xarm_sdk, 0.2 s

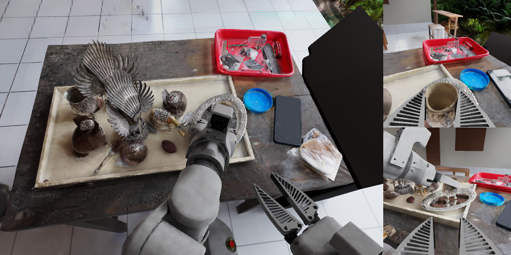R 277 -211 89, 87 36 -34, 39 -92 1, 44. L 484 -141 88, 80 -37 -48, -42 -91 0, 54. Base. Camera 183 1 568, 47 -10 -87, -11 -99 5
right.set_servo_cartesian([276.8, -211.3, 89.1, 178.8, -70.3, 23.8])
right.set_gripper_position(311)
left.set_servo_cartesian([483.9, -140.6, 87.6, -179.9, -61.4, -24.8])
left.set_gripper_position(382)
base.move(0.0, 0.0, 0.0)

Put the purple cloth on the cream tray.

right.set_servo_cartesian([277.2, -212.1, 89.1, 178.8, -70.3, 23.7])
right.set_gripper_position(322)
left.set_servo_cartesian([485.3, -140.2, 84.9, -179.9, -61.6, -24.6])
left.set_gripper_position(252)
base.move(-0.1, -0.3, 0.0)
